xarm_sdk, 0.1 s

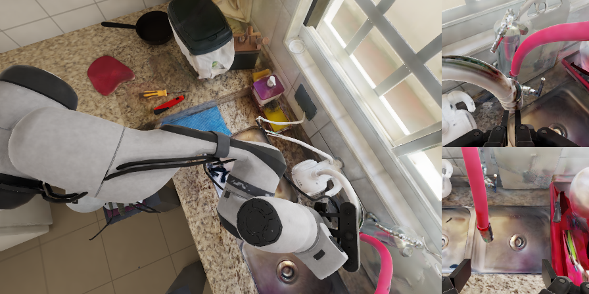R 355 -330 394, 49 2 -87, 1 -100 -2, 88. L 543 -139 373, 57 -34 -74, -52 -86 0, 9. Camera 296 9 978, 11 27 -95, 92 -39 0
right.set_servo_cartesian([354.6, -330.1, 394.3, -178.7, -29.5, -0.2])
right.set_gripper_position(847)
left.set_servo_cartesian([542.6, -138.7, 373.3, -179.7, -42.0, -31.4])
left.set_gripper_position(91)

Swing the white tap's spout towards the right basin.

left.set_servo_cartesian([558.3, -148.3, 378.2, -179.8, -42.0, -28.6])
left.set_gripper_position(99)
